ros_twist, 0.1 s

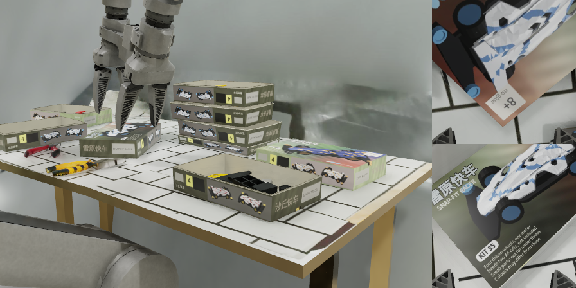R 438 138 83, 8 41 -91, 99 -17 1, 79. L 538 360 88, 5 21 -98, -98 18 -1, 79. Camera -221 -655 267, 74 63 -22, 65 -76 0

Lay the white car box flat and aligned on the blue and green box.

right_twist: {linear: {x: 0.012, y: 0.013, z: 0.012}, angular: {x: -0.02, y: -0.03, z: -0.01}}
right_gripper: {position: 0.080}
left_twist: {linear: {x: 0.004, y: 0.006, z: -0.003}, angular: {x: 0.03, y: 0.02, z: -0.07}}
left_gripper: {position: 0.080}
